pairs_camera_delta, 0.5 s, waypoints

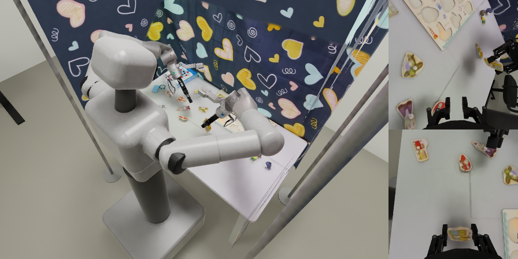R 63 -33 1277, -44 32 84, 64 -54 55, 41. L -22 -160 1381, 46 88 15, 3 16 -99, 21. Camera 1118, 0 -60 -80

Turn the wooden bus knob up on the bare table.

R: position x=-9 y=-54 z=+26 rotation rx=+9.2 ry=-7.3 rz=+6.4 grip=-41 | L: position x=+15 y=+5 z=-18 rotation rx=-13.3 ry=+2.6 rz=-8.3 grip=+1
